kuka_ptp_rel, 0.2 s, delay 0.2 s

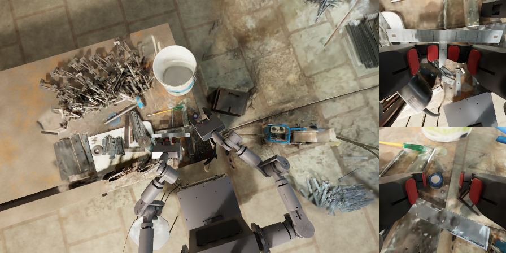R joints -20 90 29 -40 40 54 24, 776 -122 8, 63 16 -76, 24 -97 0, 106. L joints -152 -102 144 -59 -31 89 -37, 650 137 53, 33 -12 -94, -32 -95 0, 2. Camera 576 4 1420, 9 -3 -100, -30 -96 0

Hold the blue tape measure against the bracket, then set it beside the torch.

R: PTP_REL {A1 -0.12, A2 0.06, A3 0.02, A4 0.17, A5 -0.07, A6 -0.19, A7 -0.07}
L: GRIP(0.0)
